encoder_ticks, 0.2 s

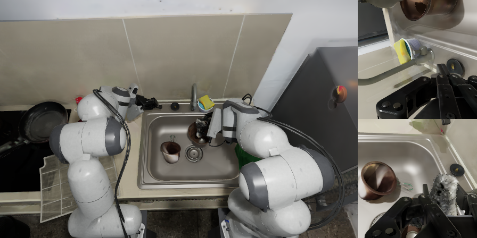R joints -39 -6 48 -151 102 137 21, 478 -101 181, 42 69 -58, 91 -31 28, 42. L joints 1 24 -1 -116 -71 121 51, 607 111 159, 12 -81 -58, 10 59 -80, 1. Camera -83 14 1208, 50 -1 -87, -3 -100 -1
1609,1978,2591,326,3206,3608,2292,42,2059,2320,2042,733,1245,3422,2631,1

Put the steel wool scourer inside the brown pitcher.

1612,2016,2603,352,3219,3649,2282,3,2059,2320,2042,733,1245,3422,2631,0
